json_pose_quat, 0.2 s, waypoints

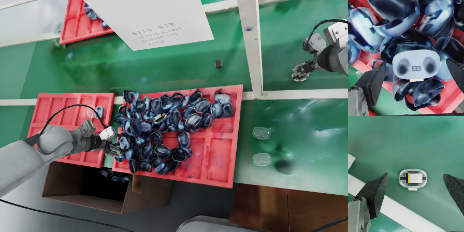R 700 -313 96, 40 23 -89, 50 -87 0, 70. L 406 346 73, 14 -13 -98, -77 -64 -3, 73. Camera 304 -200 861, 25 38 -89, 11 -93 -36
{"right": {"position": [0.700, -0.313, 0.096], "rotation": [0.060, -0.938, -0.252, -0.229], "gripper": 0.070}, "left": {"position": [0.406, 0.346, 0.073], "rotation": [0.028, 0.901, -0.423, 0.092], "gripper": 0.073}}

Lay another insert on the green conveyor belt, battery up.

{"right": {"position": [0.700, -0.313, 0.095], "rotation": [0.064, -0.938, -0.254, -0.225]}, "left": {"position": [0.405, 0.348, 0.071], "rotation": [0.025, 0.902, -0.422, 0.089], "gripper": 0.043}}
